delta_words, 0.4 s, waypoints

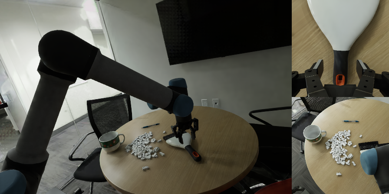R 106 448 698, -1 100 -1, 96 1 28, 56. Camera 529, -6 27 96, 97 23 0

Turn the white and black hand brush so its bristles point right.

R right 3 down 54 near 3 cw 1 open 1
